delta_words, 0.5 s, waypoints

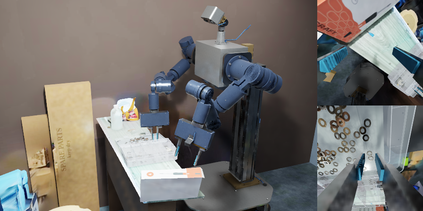R -20 827 1702, 3 99 -15, 99 -1 16, 20. L 122 728 1310, -28 95 -9, -84 -20 50, 92. Camera 860, 0 34 94, 100 0 0

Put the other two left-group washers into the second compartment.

R down 2 near 1 tipaway 0 open 1 L down 1 away 2 tipaway 0
